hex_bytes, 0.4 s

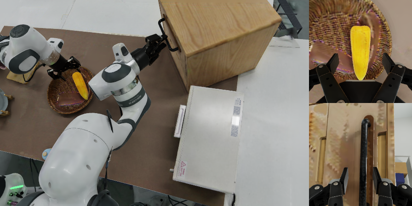R -79 652 517, 67 24 70, 23 -97 11, 44. L -579 825 504, 0 100 0, 89 0 46, 84. Camera 925, -16 92 36, 98 18 0

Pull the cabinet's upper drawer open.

7FB7F08107FD7EE7FFF44800800800800800800086
